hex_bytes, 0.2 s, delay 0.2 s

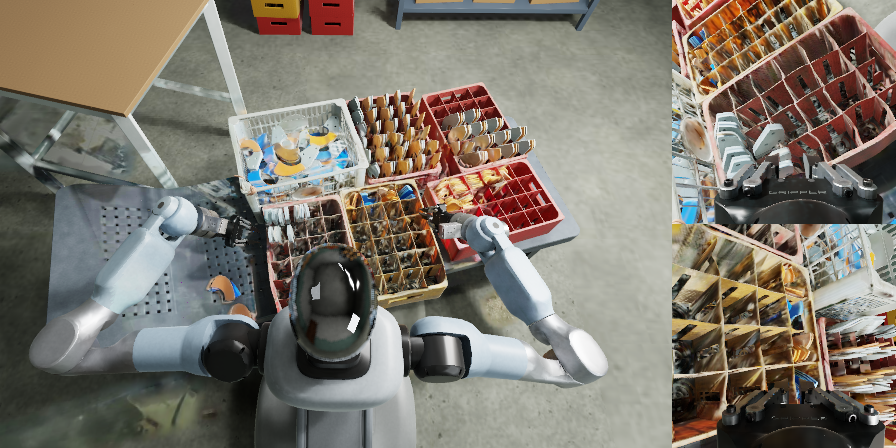R 276 1160 642, -39 68 62, -2 -68 73, 12. L -243 1090 516, 51 84 21, -21 36 -91, 27. Camera 1373, -1 89 46, 100 1 0

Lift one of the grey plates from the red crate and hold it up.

7D58E390FA266247D9E8482A7298986707A3AABC07
